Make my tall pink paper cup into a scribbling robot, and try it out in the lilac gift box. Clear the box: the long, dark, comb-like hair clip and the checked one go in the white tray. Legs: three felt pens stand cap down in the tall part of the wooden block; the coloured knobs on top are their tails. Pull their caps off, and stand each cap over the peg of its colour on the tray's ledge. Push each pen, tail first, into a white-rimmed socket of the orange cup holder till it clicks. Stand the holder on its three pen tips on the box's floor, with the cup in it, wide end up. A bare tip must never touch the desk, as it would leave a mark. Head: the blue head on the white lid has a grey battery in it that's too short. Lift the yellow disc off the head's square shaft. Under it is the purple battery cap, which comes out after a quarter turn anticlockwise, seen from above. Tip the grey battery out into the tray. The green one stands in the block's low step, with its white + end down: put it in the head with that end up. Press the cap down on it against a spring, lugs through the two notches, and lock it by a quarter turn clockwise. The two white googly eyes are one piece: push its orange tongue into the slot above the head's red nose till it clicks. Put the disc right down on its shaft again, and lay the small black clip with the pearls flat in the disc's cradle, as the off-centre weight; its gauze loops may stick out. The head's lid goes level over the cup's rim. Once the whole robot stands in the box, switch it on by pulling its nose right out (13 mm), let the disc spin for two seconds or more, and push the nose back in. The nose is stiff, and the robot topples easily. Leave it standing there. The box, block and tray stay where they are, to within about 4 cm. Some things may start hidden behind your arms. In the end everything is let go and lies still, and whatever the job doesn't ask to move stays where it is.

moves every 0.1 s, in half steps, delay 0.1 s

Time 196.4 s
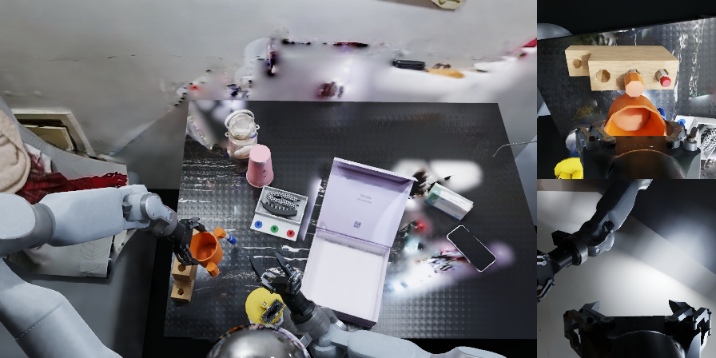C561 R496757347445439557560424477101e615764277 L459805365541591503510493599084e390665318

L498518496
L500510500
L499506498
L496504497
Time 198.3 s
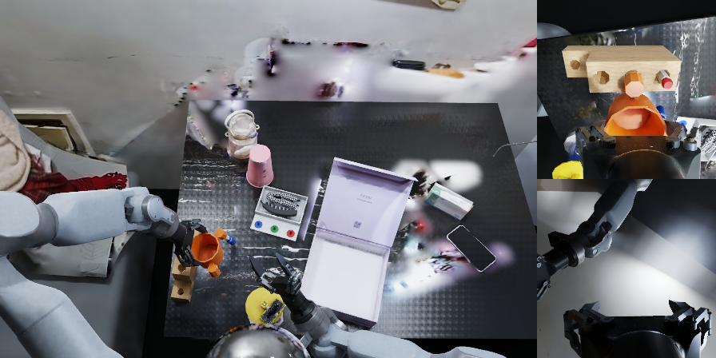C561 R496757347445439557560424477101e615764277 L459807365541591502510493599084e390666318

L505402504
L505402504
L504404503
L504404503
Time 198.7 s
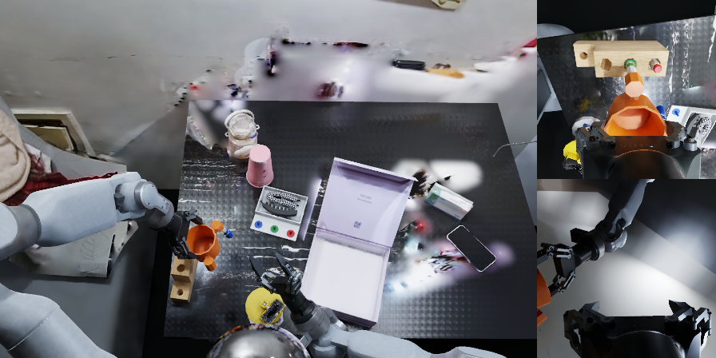C561 R496757347445439557560424477101e615764277 L458790364540592502510494599084e389657310

L497418520506508503490
L489432538512516505490
L481460558516524509490e511492503
L476484570519528510490
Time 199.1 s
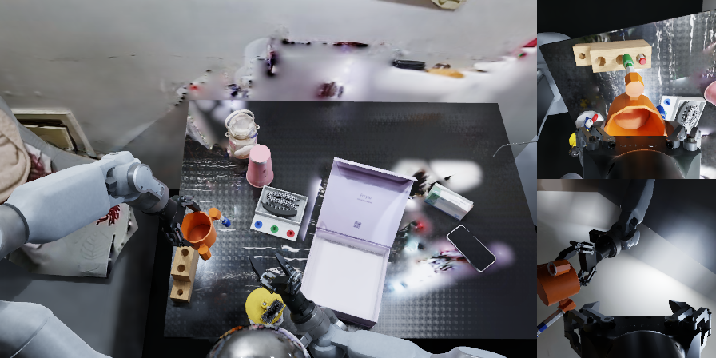C561 R496757347445439557560424477101e615764277 L456776369537593503519489598084e389651304

L478510569516526509490
L476526565516524509490
L486520546511516508490
L490526540510514506490
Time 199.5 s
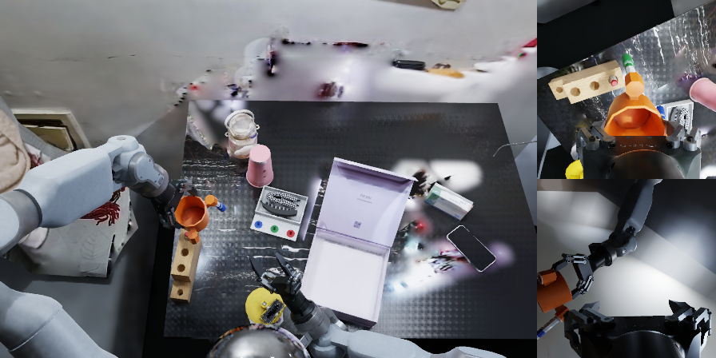C561 R496757347445439557560424477101e615764277 L451779381531595507537481591084e393653310

L490538544512518505490
L485544540510516506490
L492522527506510503490
L497516524505508502490
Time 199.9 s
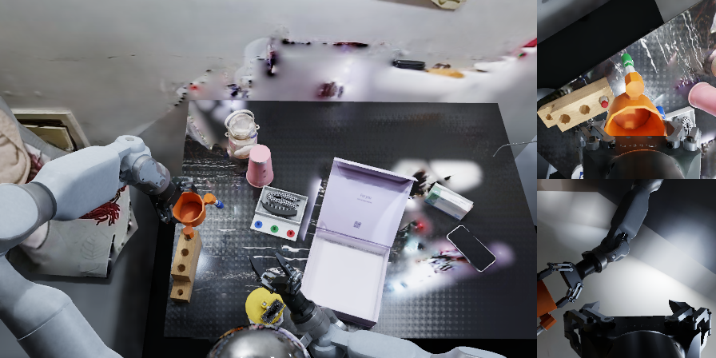C561 R496757347445439557560424477101e615764277 L448788388528596510548477584084e396657317

L497520524506508503490
L497524520506506503490
L500516516505506502490
L499512514
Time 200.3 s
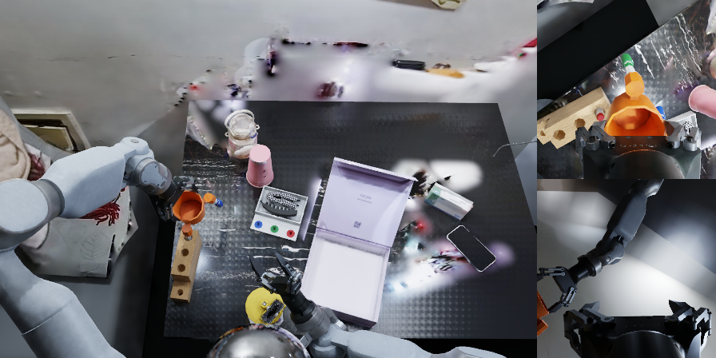C561 R496757347445439557560424477101e615764277 L447792391526596512553476581084e397659320

L499508514503504501490
L500508513
L502506512503504501490
L501506511
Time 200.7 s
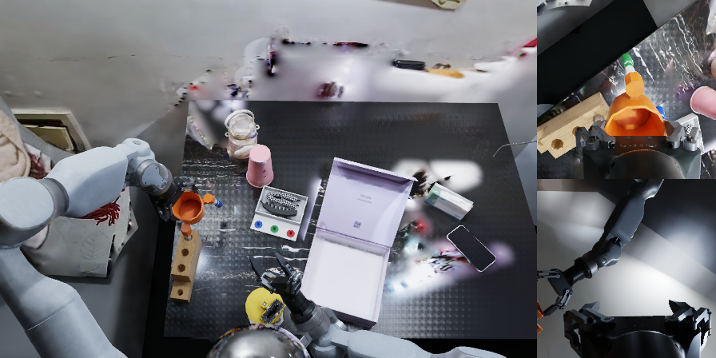C561 R496757347445439557560424477101e615764277 L446796392525596512555475580084e398661322

L502504512503504501490
L503500510
L504496507
L503494505
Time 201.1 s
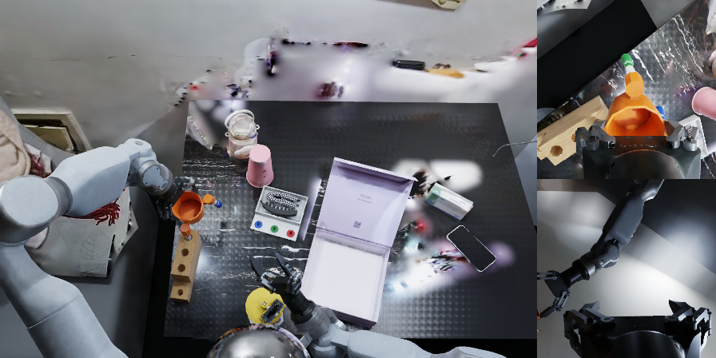C561 R496757347445439557560424477101e615764277 L446797394525596512557475579084e399662323

L505494504
L503494505
L502496504
L502496504
L503496501
L503496501
L501496502
L501496502
L501496502
L501496502
L501496502
hold
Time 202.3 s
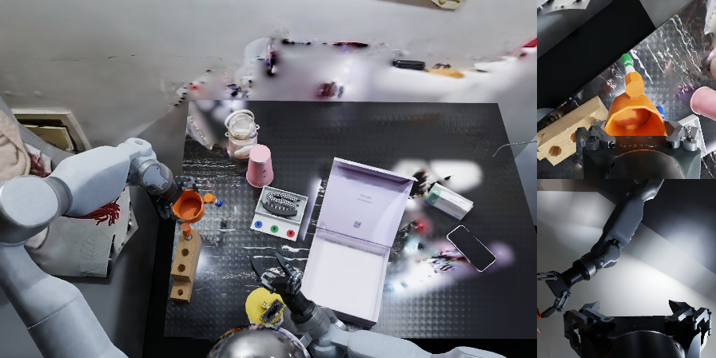C561 R496757347445439557560424477101e615764277 L446797394525596513557475578084e399662323

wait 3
L499508498
L497516495
L497526495
L496534497
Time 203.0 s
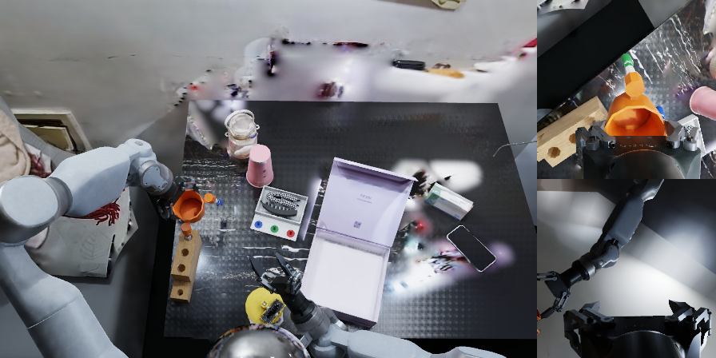C561 R496757347445439557560424477101e615764277 L446798394526596513557474578084e399663324

L496534500
L496526502
L498520501
L498512501
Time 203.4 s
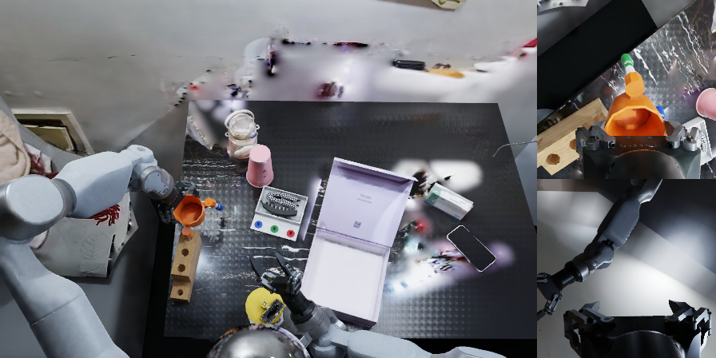C561 R496757347445439557560424477101e615764277 L446804394526596513557474578084e399666326

L499512503
L499516503
L498518501
L498520501
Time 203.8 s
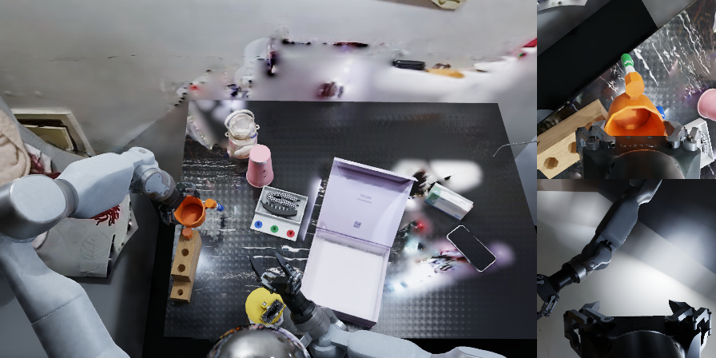C561 R496757347445439557560424477101e615764277 L446805394526596513557474578084e400667326

L497516499
L499508498
L497506499
L497506499
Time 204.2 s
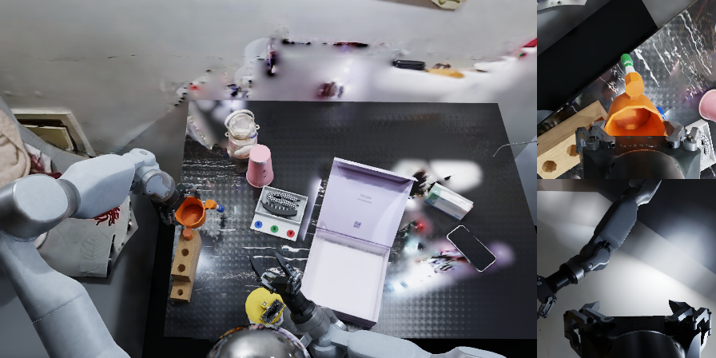C561 R496757347445439557560424477101e615763277 L446807394526596513557474578084e400667327

L497506499
L498506496
L498506496
L498506496
L498506496
L498506496
L498506496
L498506496
L498506496
L498506496
L498506496
L498506496
R502504495499494494476 L498476496
R503508489499488485476 L498446496
R506506490499488485482 L502436504
R506504490499488485471 L502436504
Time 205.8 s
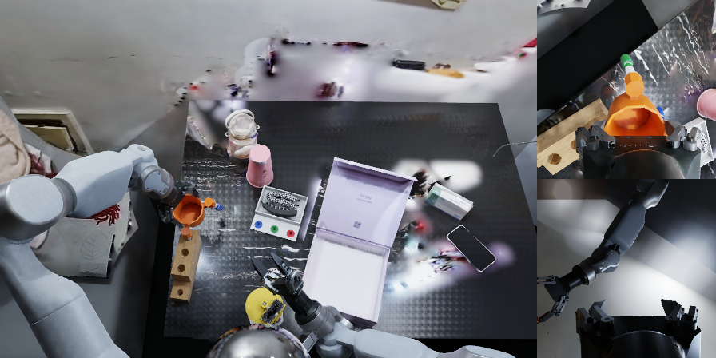C561 R497759346437444554556419481077e619759277 L445799394525596513557475578084e399663324

R504506486498486483475 L501432497
R506506490499488485482 L501436502
R505504488499488485479 L501438502
R504506486499486482483 L502432499
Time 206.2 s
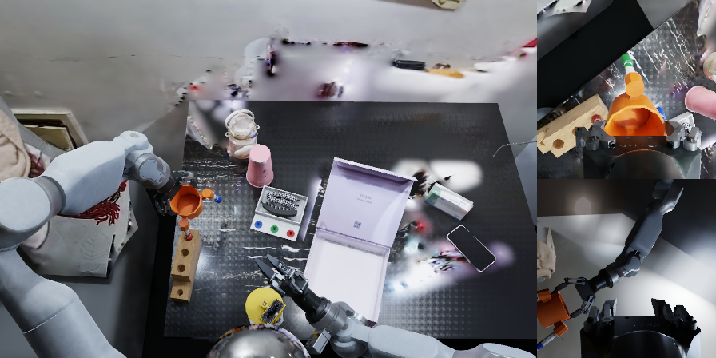C561 R497760344426453548548413488048e625751276 L445788393525596512557475578084e398658319

R505504488500488484488 L502438504
R507506487498486483500 L510448493495496491490
R507510483497482479500 L515450482488494482490e464508476
R507504492500490487500 L519458481485492472490e454526482
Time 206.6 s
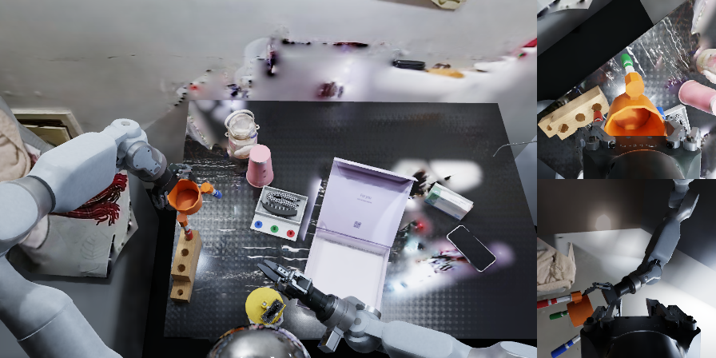C561 R497762341417462541539408493036e629744276 L447778392529595510555476580084e396655315

R504498500 L523470480483490468490
L522482474478490469490
L523480476478490469490
L520480478480490468490e452554492
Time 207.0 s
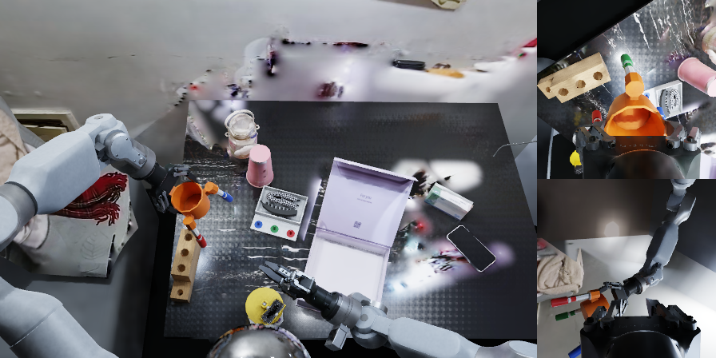C561 R498762341415465539536407494036e630741275 L452772386549587499544477587084e388661313

L521480475480490468490e450560488
L523480476480490468490
L525480475481490469490
L522480474478490469490
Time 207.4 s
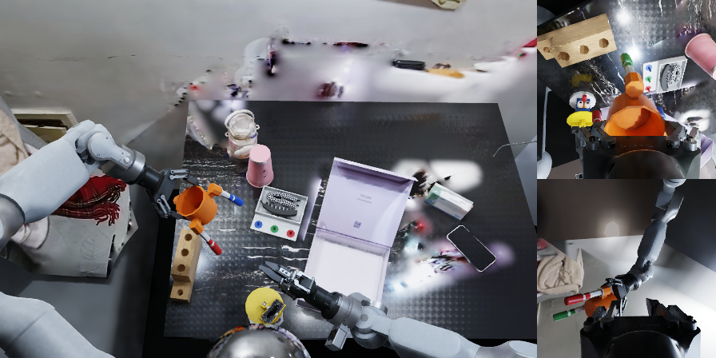C561 R498762341415465539536407494036e630741275 L458768380570571490531482593084e379673311

L521480472478492469490e464560488
L521480475480490468490e462564484
L525478475479490466490
L514488483488496482490
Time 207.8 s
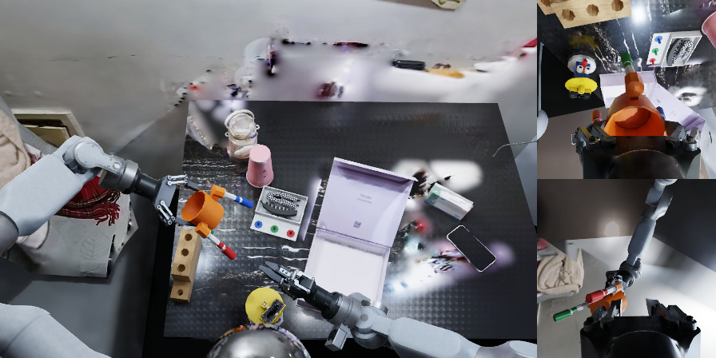C561 R498762341415465539536407494036e630741275 L462764374583554486522490597084e374681309

L510490485490496485490
L515482485489494479490e481536485
L515488481487494480490e480542484
L509490488493496488490
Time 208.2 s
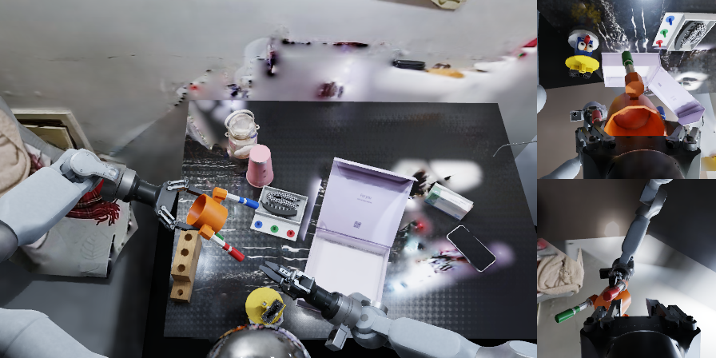C561 R498762341415465539536407494036e630741275 L465762371590541485518497598084e371687308

L510488490494498489490
L510488490493498488490
L509492488492498486490
L509490488492496486490
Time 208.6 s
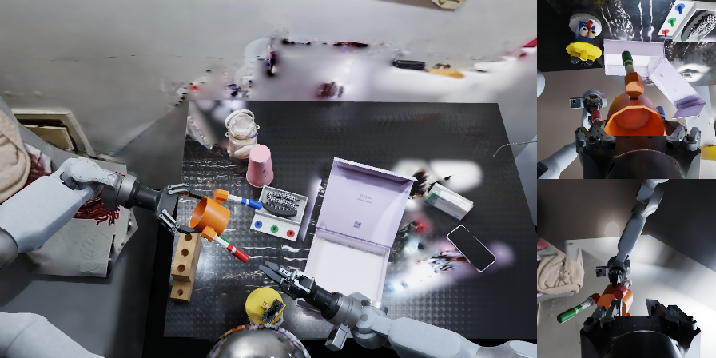C561 R498762341415465539536407494036e630741275 L466761369593533486515500599084e370691306

L509490488492496489490e488528486
L507490492495498491490e489526488
L504492495499500494490
L502494499
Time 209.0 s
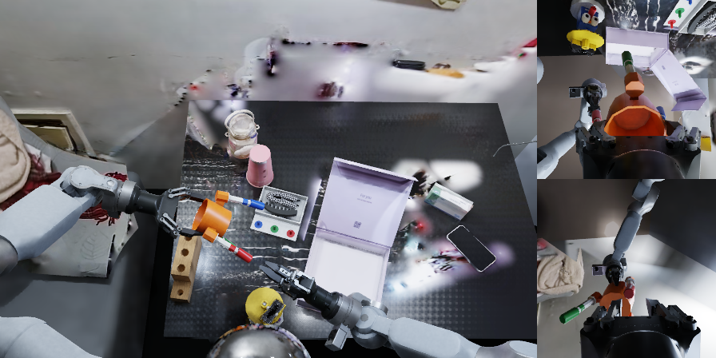C561 R498762341415465539536407494036e630741275 L468760367596526486513504599084e368695305

L500494500
L500494500
L500494500
L500494500
L500494500
L500494500
L503496501
L503496501
L500498500
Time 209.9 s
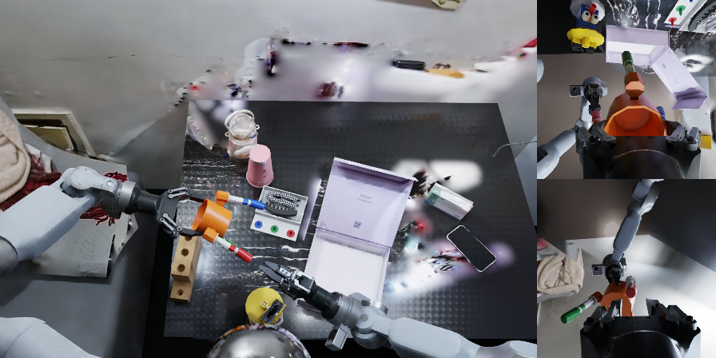C561 R498762341415465539536407494036e630742276 L468759367596525486513504599084e368695305

hold
R482498505502502504500
R469496510505504504500
R469496510503504505500
R478496510
R481494511
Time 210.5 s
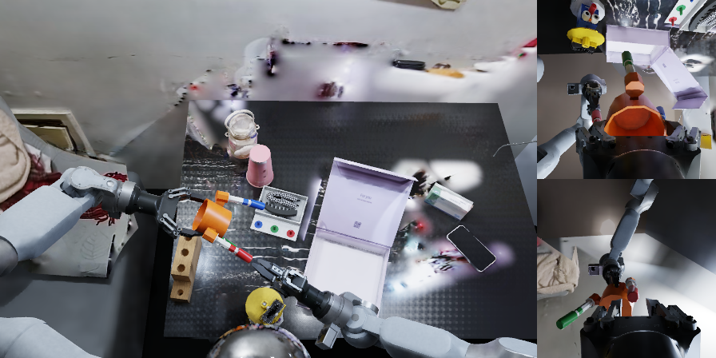C561 R493761342417462540538408492036e628745278 L468759367596525486513504599084e368695305

R483492511
R487490509
R488490507
R486490508
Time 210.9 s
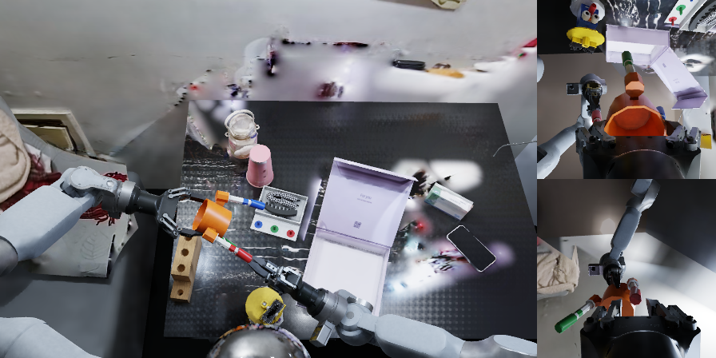C561 R490760344417462541538408492036e626747279 L468759367596525486513504599084e368695305

R487490509
R490492507
R496494505503500501464
R499496503503500501464
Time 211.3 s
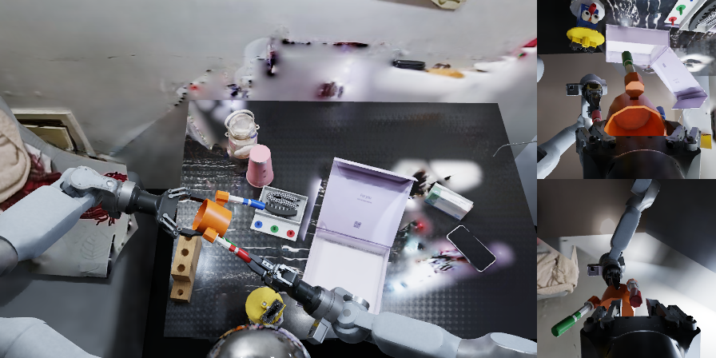C561 R488759345417462540538408492031e625748281 L468759367596525486513504599084e368695305

R499498503501500502475
R499500503500500500481
R499500503500500500481
R501500502500502500481
hold
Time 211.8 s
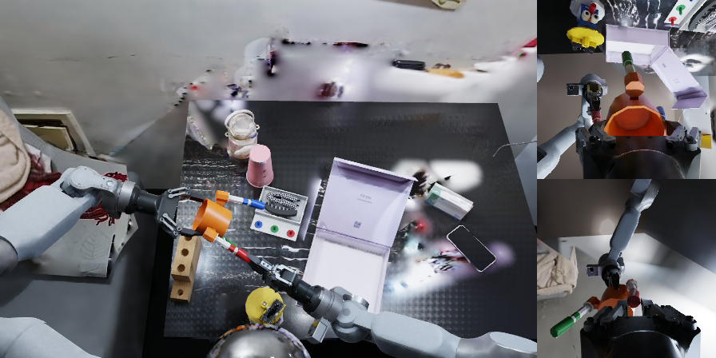C561 R488759345417462540538408491020e625748281 L468759367596525486513504599084e368695305

hold
hold
hold
R515506494 L486526503492496502490
